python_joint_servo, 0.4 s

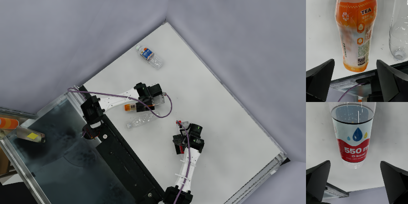R joints 30 120 104 -74 0 -34, 337 -142 88, -1 0 -100, 89 -45 -1, 92. L joints -15 103 81 -68 0 17, 289 239 92, 0 0 -100, -53 -85 0, 77. Camera 223 27 1247, 11 14 -98, 77 -63 0
right.servo_j([0.525, 2.101, 1.809, -1.289, -0.002, -0.596])
right.gripper.move(0.092)
left.servo_j([-0.263, 1.798, 1.419, -1.187, 0.001, 0.294])
left.gripper.move(0.077)

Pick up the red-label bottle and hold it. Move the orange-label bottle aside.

right.servo_j([0.530, 2.132, 1.636, -1.091, 0.001, -0.574])
left.servo_j([-0.267, 1.847, 1.243, -0.971, 0.000, 0.287])
left.gripper.move(0.076)
